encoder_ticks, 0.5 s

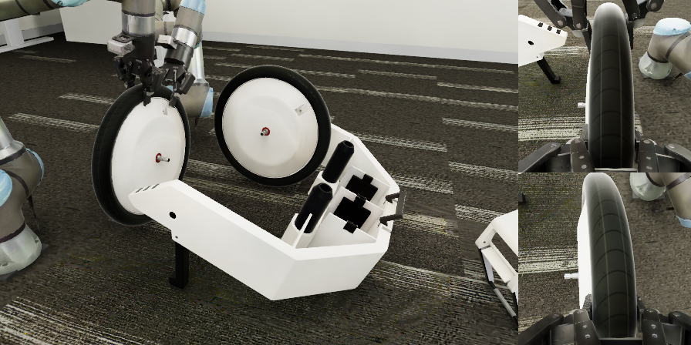R joints 116 -102 92 -71 -84 -61, 251 -78 377, -19 4 -98, -98 4 19, 45. L joints 31 -115 126 -136 -111 -153, 256 30 330, -3 -64 -77, -100 4 0, 46. Camera 888 -900 707, -30 82 -49, 94 35 0
3365,890,3090,1235,1096,1349,45,2401,744,3479,495,788,308,46

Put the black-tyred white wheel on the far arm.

3364,889,3091,1234,1097,1355,86,2401,744,3479,495,788,308,5
